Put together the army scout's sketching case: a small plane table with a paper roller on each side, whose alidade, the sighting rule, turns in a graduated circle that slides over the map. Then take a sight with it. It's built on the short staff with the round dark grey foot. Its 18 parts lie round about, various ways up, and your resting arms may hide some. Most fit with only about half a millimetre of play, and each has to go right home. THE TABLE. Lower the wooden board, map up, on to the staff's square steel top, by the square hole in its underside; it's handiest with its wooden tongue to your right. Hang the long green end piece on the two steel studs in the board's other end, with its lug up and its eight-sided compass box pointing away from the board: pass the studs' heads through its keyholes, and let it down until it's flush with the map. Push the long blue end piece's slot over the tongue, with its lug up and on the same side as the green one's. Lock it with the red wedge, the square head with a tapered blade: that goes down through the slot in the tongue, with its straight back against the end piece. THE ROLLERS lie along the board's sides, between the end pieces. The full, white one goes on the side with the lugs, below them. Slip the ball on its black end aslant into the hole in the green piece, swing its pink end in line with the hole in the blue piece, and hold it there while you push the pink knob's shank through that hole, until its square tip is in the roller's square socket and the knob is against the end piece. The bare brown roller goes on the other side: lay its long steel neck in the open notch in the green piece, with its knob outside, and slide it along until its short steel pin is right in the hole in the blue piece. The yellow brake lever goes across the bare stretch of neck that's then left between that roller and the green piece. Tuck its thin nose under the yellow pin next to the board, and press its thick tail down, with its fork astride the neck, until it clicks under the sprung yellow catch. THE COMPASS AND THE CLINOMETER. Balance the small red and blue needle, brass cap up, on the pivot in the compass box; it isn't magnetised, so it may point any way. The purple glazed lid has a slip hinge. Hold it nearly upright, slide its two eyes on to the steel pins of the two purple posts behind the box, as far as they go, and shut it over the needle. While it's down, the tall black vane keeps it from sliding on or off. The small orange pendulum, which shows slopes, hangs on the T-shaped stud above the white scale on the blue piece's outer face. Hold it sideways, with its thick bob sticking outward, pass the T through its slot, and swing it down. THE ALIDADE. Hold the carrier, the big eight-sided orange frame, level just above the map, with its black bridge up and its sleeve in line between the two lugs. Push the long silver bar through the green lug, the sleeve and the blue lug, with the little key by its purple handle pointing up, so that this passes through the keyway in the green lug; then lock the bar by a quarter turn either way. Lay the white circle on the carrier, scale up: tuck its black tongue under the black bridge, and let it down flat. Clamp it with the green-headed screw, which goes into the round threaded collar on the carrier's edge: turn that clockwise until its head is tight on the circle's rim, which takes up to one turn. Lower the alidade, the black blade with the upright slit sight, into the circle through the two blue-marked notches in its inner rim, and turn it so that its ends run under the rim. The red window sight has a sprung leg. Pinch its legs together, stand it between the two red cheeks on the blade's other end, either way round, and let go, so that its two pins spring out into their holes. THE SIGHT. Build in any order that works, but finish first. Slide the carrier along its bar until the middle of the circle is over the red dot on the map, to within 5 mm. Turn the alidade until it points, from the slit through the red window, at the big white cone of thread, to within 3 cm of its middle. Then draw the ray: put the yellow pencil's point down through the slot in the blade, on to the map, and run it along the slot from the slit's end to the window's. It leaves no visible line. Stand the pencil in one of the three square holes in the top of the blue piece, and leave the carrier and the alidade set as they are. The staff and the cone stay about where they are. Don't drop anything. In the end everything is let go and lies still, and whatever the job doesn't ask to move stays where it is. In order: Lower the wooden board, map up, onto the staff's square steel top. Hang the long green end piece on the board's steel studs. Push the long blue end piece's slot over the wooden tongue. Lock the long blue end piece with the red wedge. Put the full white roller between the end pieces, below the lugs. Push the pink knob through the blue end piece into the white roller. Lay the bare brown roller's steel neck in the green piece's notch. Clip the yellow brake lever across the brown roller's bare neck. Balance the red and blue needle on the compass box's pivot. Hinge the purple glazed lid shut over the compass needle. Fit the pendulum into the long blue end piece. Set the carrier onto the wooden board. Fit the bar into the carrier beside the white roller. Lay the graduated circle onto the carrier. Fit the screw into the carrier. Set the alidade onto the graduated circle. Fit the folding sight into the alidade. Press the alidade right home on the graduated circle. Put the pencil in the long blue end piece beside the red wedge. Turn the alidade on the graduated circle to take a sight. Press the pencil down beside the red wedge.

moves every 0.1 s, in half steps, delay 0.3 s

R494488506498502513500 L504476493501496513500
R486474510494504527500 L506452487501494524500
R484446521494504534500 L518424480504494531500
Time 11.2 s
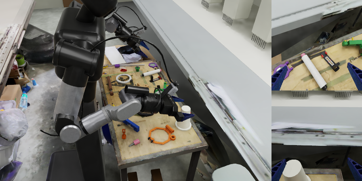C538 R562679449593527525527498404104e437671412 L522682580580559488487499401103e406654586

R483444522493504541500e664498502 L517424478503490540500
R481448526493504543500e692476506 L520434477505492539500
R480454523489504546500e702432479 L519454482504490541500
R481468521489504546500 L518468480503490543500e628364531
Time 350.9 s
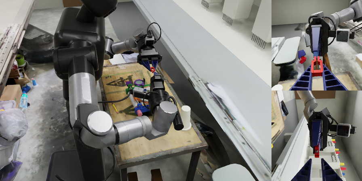C538 R522649475488500599499400500018e469634374 L520649481512500401401500488018e455668575

R498514475492494490500 L501508503512494508490
R492526450483490479500 L502518504522490514490
R497536428474486471500 L498522503532486516490
R493544416470482466500 L499528504539482521490
R496544411469484463500 L496524502537484520490
R494544410468484465500 L496526502539484521490
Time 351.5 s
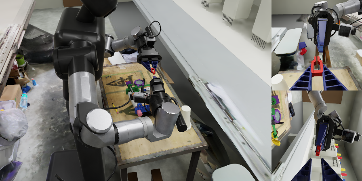C538 R520653468482510598489401508018e470631373 L521653482518513403402492481018e457665579

R491544411469484468500 L495528504541484522490
R492542414471484467500 L498526503540486519490
R493532433478488476500 L499528504540484519490
R496524452483490482500 L499528504541484522490
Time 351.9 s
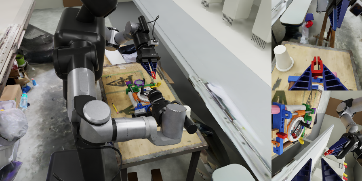C538 R518663450476538589461412527018e470622371 L522659483526545414409482463018e466657584

R498512475492494490500 L498528503540484523490
R501502491 L504528505541482522490
L504530505541484522490
L503530507540482523490
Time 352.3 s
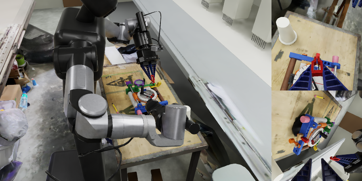C538 R516669437476555580443425534018e468616369 L521667485525575439420480443018e484647577

L502530508540482523490e558428445
L501530506540482523490e550422445
L507530512542480523490
L503530509541482525490
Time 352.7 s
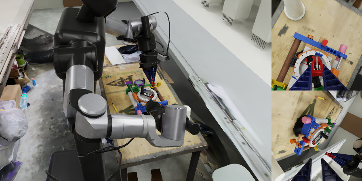C538 R516669437476555580443425535018e468616369 L521674487516593466432485428018e497637563

L505534508535484520490
L503538507528486516490e514462449
L501540506515492510490e509468479
L508538505506496502490
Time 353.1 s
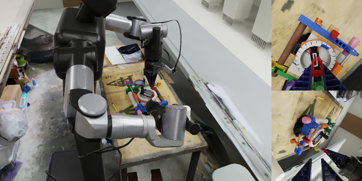C538 R516669437476555580443425535018e468616369 L522679488504600492443496418018e504627552

L501524506
L499508502
hold
hold
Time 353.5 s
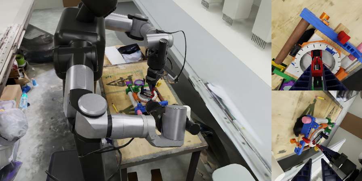C538 R516669437476555580443425535018e468616369 L522687490498600502448501415018e505623546

hold
L499500497
L501504498
L501508498e507470504
L500508500e508460505
L509504508
L504504505
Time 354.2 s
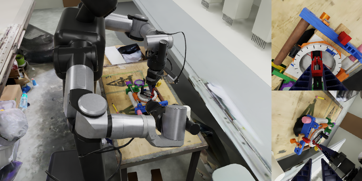C538 R516669437476555580443425535018e468616369 L521688489497600501447500415018e505623546

L501506503
L502506501e503474502
L502506501e503470502
L500500500500500500490
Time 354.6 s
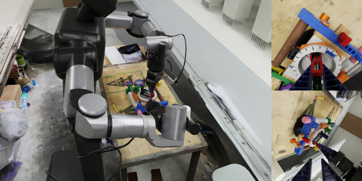C538 R516669437476555580443425535018e468616369 L522689489498600502447500415018e506619547

L500500500
hold
hold
L502494501
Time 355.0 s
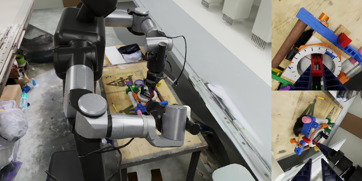C538 R516669437476555580443425535018e468616369 L521690488497600501447500415018e506616547

L502490501
L502492501
L501496503
Le501484498
Le501484498
hold
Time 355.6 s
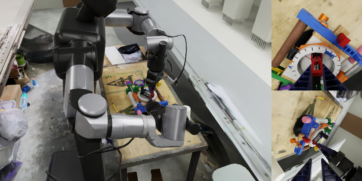C538 R516669437476555580443425535018e468616369 L522689488497600501447499415018e507615547

hold
hold
L502500501499500497490
L504500505
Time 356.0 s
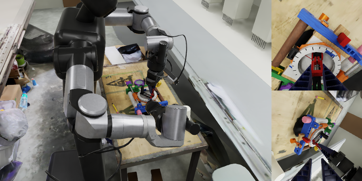C538 R516669437476555580443425535018e468616369 L522689488497600501447500415018e507613547

L506500506499502497490
L506500506498502496490
L501504503
L499506502e502490501
L500508500e501490498
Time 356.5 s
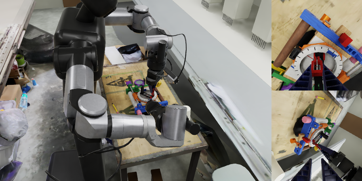C538 R516669437476555580443425535018e468616369 L522688489499600500447500415018e507613548

L500500500
hold
hold
hold
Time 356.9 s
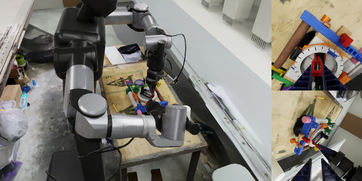C538 R516669437476555580443425535018e468616369 L522689489500600500446500416018e507611549

hold
L500498500
L500496500
L502496501
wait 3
L498500499
L497500498501502503490
L494502498502502504490
L495502497502502504490
L497502498
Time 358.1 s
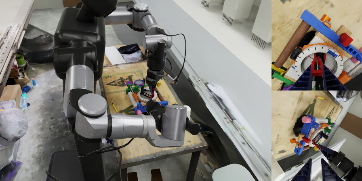C538 R516669437476555580443425535018e468616369 L522688489500600500446500416018e507611549

hold
L500504500
L500506500
L498508499
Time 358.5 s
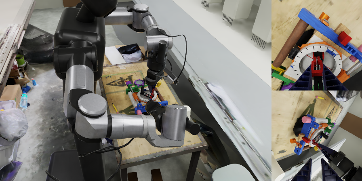C538 R516669437476555580443425535018e468616369 L522688489498600501446500416018e507611548

L498508499
L500508500e501494498
L500510500e501494498
L500500500
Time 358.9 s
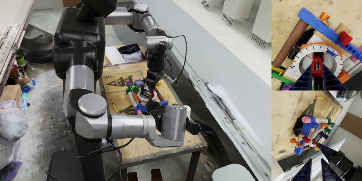C538 R516669437476555580443425535018e468616369 L521689489498600501445500416018e507611547

hold
hold
hold
hold
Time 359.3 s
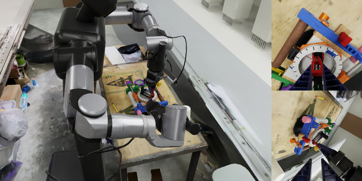C538 R516669437476555580443425535018e468616369 L521689489498600501445500416018e507610547

L500496500
L500494500
L502494501
hold
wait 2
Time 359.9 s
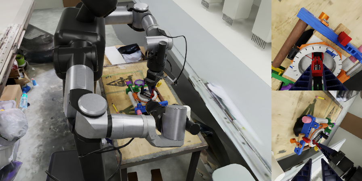C538 R516669437476555580443425535018e468616369 L521689489497600501445500416018e507610547

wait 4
L500502500501504498490
L499502497501506498490
L499506497
L498508499
L498510499
L498510499
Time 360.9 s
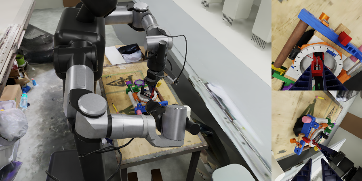C538 R516669437476555580443425535018e468616369 L522689489498600501444500417018e507610547

L498510499
L500500500
hold
L500500500
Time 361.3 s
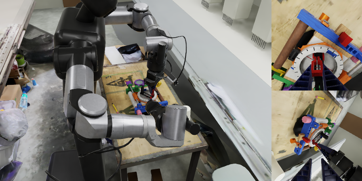C538 R516669437476555580443425535018e468616369 L522689489498600502443500418018e507610547

hold
hold
L500498500
L500494500
L500494500
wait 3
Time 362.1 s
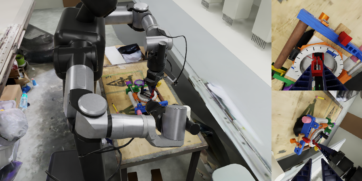C538 R516669437476555580443425535018e468616369 L522689489498600502443500418018e507610547

L499500497
L498500496
L496500495
L494500494
L496502495
L498506496
L498506496
L498508499
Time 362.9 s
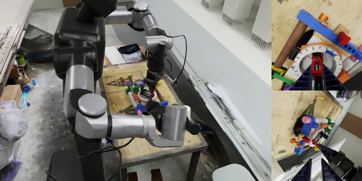C538 R516669437476555580443425535018e468616369 L522688488498600502443500418018e507610546

L500508500
L498508499
L499508497
L498510499
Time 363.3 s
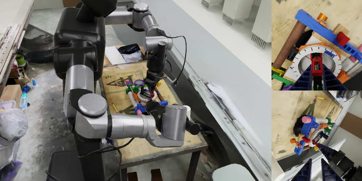C538 R516669437476555580443425535018e468616369 L521689488498600502443500418018e507610546

L498512499
L498510499
L498506499
L498504499
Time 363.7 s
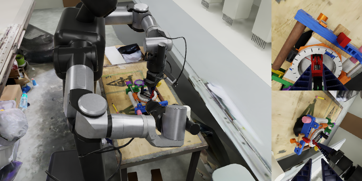C538 R516669437476555580443425535018e468616369 L521690488498600502443500418018e507611546

L498504499
L498504499
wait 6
L500500500503500499490
hold
hold
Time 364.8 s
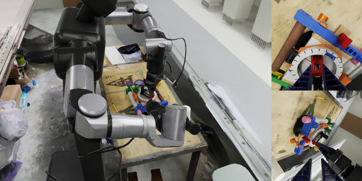C538 R516669437476555580443425535018e468616369 L521691488498600502443500418018e507611546

L500500500
L500498500
L502496501
L502496501
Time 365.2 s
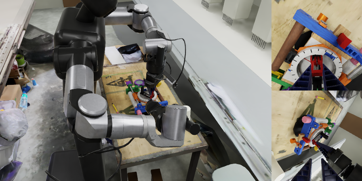C538 R516669437476555580443425535018e468616369 L521691488499600502443501418018e507611545

hold
L502498501500500500520
L502498501500500500520
L502498501500500500515
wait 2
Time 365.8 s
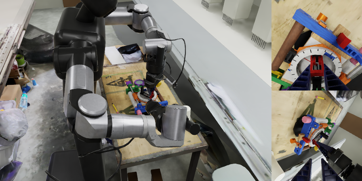C538 R516669437476555580443425535018e468616369 L521691488499600503443501418028e507611545

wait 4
L502490501
L502480501
L501466498
L499458497
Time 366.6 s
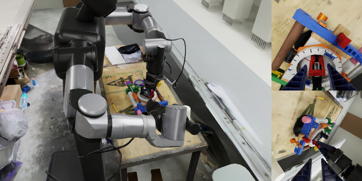C538 R516669437476555580443425535018e468616369 L521691488498600503443501418036e507610545

L502456497
L501460498
L501478498
L501494498
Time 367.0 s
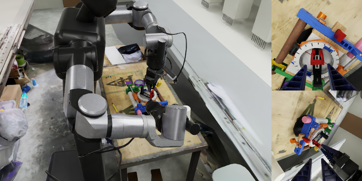C538 R516669437476555580443425535018e468616369 L521684488498600503443501418036e507607545

hold
hold
L484508513498502499495
L468516527498504499495
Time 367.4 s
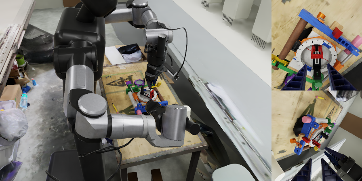C538 R516669437476555580443425535018e468616369 L521680488499600503443501418036e507605547

L453524536498506499500
L447528537499506497500
L455524533
L465518525498506499500
L482510512
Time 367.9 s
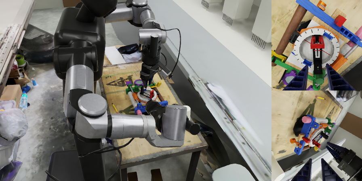C538 R516669437476555580443425535018e468616369 L513684494500600502441502419032e506606554

L492504505
hold
hold
L498518499
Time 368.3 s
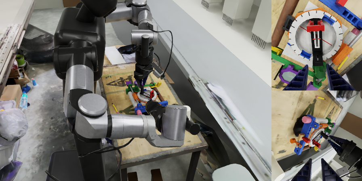C538 R516669437476555580443425535018e468616369 L509686498501600501439501421032e506607558

L500532500
L497532501
L498524499
L498520499
L498518499
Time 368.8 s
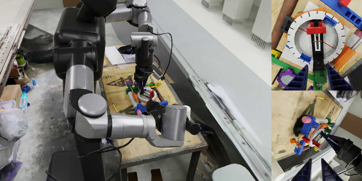C538 R516669437476555580443425535018e468616369 L509689498501600501439502421032e505609559

L499510497
L499504497
hold
hold
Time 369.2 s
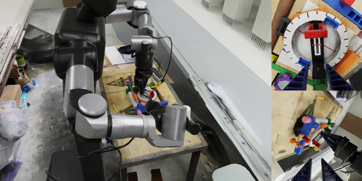C538 R516669437476555580443425535018e468616369 L509693498501600501439502421032e505611558

L500502500500500500467
L500502500500500500467
L500502500500500500482
L500500500500500500482
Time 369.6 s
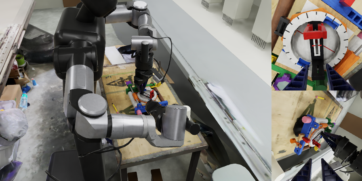C538 R516669437476555580443425535018e468616369 L509693498501600501439501421025e505611558

L500500500500500500482
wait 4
L500500500498494499490
L500500500498490496490
L498500499499488497490
L497500498500488500490
L498500499500494500490
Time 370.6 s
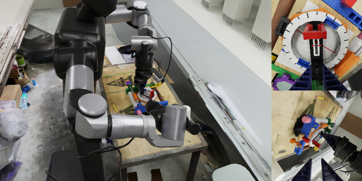C538 R516669437476555580443425535018e468616369 L509693497502600500442502418018e505611558

hold
hold
hold
L498500499500500500514
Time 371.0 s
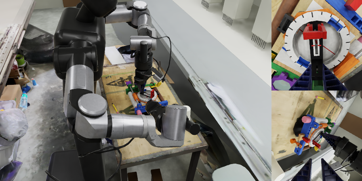C538 R516669437476555580443425535018e468616369 L509693497503600500446502416018e505611559

L498500499500500500514
L500500500500500500511
hold
hold
